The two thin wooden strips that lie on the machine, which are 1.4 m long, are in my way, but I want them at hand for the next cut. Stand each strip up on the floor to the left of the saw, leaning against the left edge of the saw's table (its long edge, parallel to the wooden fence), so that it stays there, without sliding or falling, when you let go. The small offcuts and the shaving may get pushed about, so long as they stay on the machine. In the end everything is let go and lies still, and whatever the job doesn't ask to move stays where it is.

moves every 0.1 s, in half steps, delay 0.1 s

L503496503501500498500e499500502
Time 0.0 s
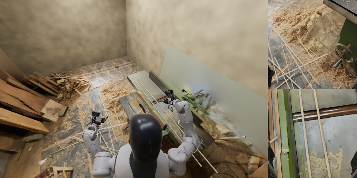C546 R594718425473559576594499534121e632732322 L424745389518529594598501480121e446770274

L513480511506502490500e495500505
L529460524514506480500e490498511
L539440534520510472500e487498515
L545428538524512463500e485496522
L543414541526512454500e482496525
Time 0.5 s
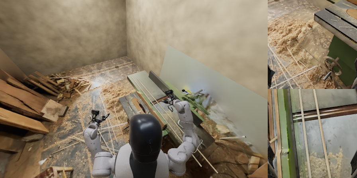C546 R594718425473559576594499534121e632732322 L431733395528510595595483474121e444770277

L539408542524510449500e478494528
L531406542521510443500e475492531
L519412545518510438500e471488534
L504424550513506435500e470486536
L493442555505504435500e470486536
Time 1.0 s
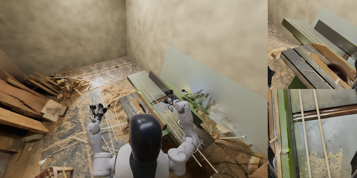C546 R594718425473559576594499534121e632732322 L436709406530475592571441462121e438767284

L486464559494502435500e470482538
L477488565487498437500e470482536
L476514570479496441500e470480536
L479540571472496447500e471478534
L482560568466494455500e471476532
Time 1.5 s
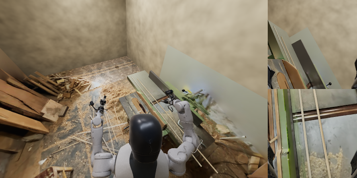C546 R594718425473559576594499534121e632732322 L430709423511477597527407475121e430763293

L486578561462492462500e472476530
L492586549459492469500e476476527
L493592539459492475500e478478526
L495586528461492483500e479478522
L496582517464494488500e480480519
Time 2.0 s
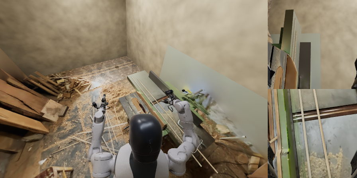C546 R594718425473559576594499534121e632732322 L426732435501513599499401513121e424758299

L498570509469496491500e483482516
L497560505472496495500e487486514
L499542502481498499500e490488511
L498522500489498499500e495494505
L498510500e499498502
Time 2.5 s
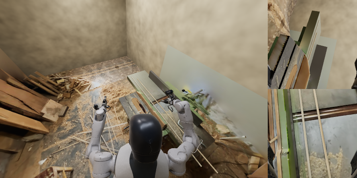C546 R594718425473559576594499534121e632732322 L426746436499534594493406533121e421754302

hold
hold
hold
hold
R513516486495498497460
R526532473488498495460
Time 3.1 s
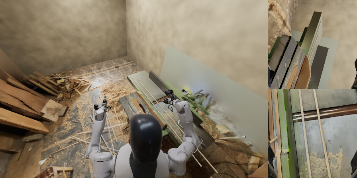C546 R594719424472560575593499536110e634731319 L426746436499534594493406534121e421754303

R551558456481498490460e548474445
R564574443477494489460e560462427
R576592440473496484462
R570594441473496484476
R562598443472496486491e536458444
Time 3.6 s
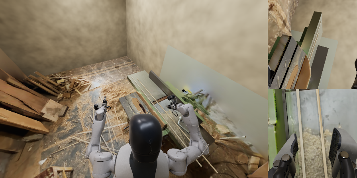C546 R606737411474575560591499541042e643726308 L426746436499534594493406534121e421754303

R561600448472496486500e531452451
R562606450471496482500
R552608452471494484500
R539600459474494488500
R535590467477496489500
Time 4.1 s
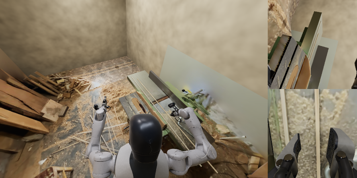C546 R618763399480590539588499547041e647721300 L426746436499534594493406534121e421754303

R525566477482498492500e500492502
R511550485487498497500e501490506
R509522494495498497500
R508504498
R506498499
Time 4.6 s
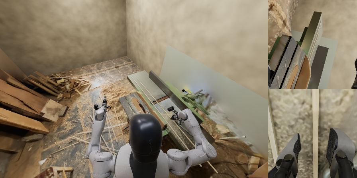C546 R621773396483594530587500548041e647721300 L426746436499534594493406534121e421754303

R506498499
R504500499
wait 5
R503504497495500497491
R504510493488500495491
R497510497488500495494
R491512498491498496500
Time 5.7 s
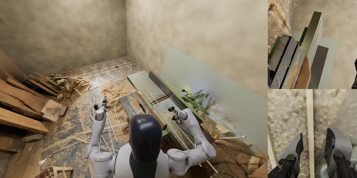C546 R624774394488596524588499548033e647721302 L426746436499534594493406534121e421754303

R493512496491498496500e496494517
R493512496491500498500e498488517
R498508500
R502508501498502499500
R500508500
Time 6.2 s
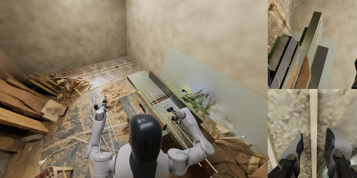C546 R624777393490598519588499548032e646721305 L426746436499534594493406534121e421754303

R496510501
R492512502e503486503
R492516502e503484503
R500500500
R500500500500500500500
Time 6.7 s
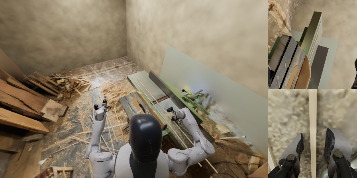C546 R623778393490598519587500549032e646720305 L426746436499534594493406534121e421754303

hold
hold
R500500500
R500498500
R500498500500500500469
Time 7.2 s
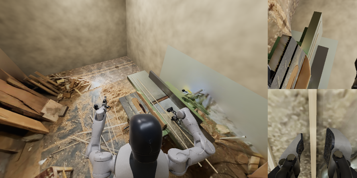C546 R623778393489597520587500548032e646719305 L426746436499534594493406534121e421754303

R500498500500500500469
R498498500500500500481
R500498500500500500492
R500498500500500500492
R500500500500500500492
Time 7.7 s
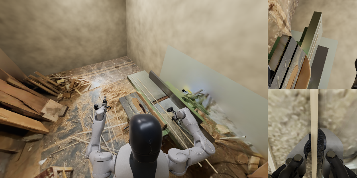C546 R623778393490598519587500549009e646719305 L426746436499534594493406534121e421754303

R491490504502500500492 L503500497500500500460
R482478509504502499492 L505502497500500500460
R466460519507502496492 L513504495500500498460
R451450529511498495492 L519506493500500498465
R429434538515494494492 L528506489499500496477e498502492
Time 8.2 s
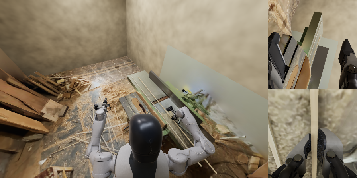C546 R619772396494597523588495547009e645718308 L427746435498534594493406534065e422755302

R420424543517494492492e483486548 L532508486497498497490e498502492
R405414550519486487492e479464559 L539508482498498499500
R404410553522482480492 L545508481497498497500
R398416554523476478492 L550512479496500493500
R398428552523470476492 L550510477498500492500e514514488
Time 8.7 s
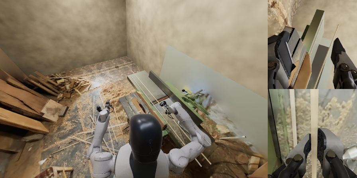C546 R600752407504592538581474553009e640712319 L436748431497537593489408536055e425757301

R400448547522468474492 L548510476499498494500e509510487
R403460542520466472492 L548510476497498497500
R405478534518464473492e460466547 L548508478499498494500
R406486529518464473492e461464541 L548508478499498494500
R409494525518466473492 L546510478497500495500e504506493
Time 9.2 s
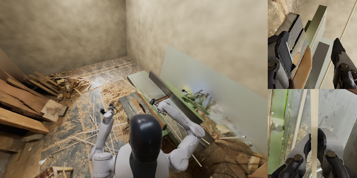C546 R579744417513581557555447565009e630705332 L447750425496539592483409537055e430761299

R405500524518466473492 L544510479497500495500e497502495
R401508518516464473492 L540508480497498497500
R400512512516464473492e451474537 L542508479
R399514509518466473492e447470536 L546512478497500495500
R399510507520466472492 L542514479497498495500e507504496
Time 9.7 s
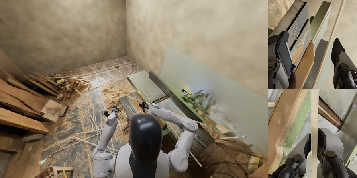C546 R558745423513567573520426565009e619701341 L456753420495541591480411540055e433763297

R393512502518466473492 L547512480497500495500e502500500
R392512496518466473492 L545512481495500497500
R397508491517470475492e435478528 L541508484
R406506486513472478492e436474524 L541512484497500495500
R420494487514476480492 L534514486497500495500e502500501
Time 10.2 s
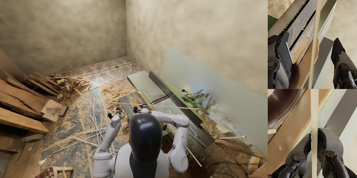C546 R535746423505553585487416553009e606697348 L466756416495545589476413542055e436764297

R433492486513480485492 L530510488497500497500e495496505
R447494486510484489492 L519506493
R460496487506488490492e470474505 L517502496500502498500
R475498492503494495492e478476503 L510500498
R485496498 L504498499
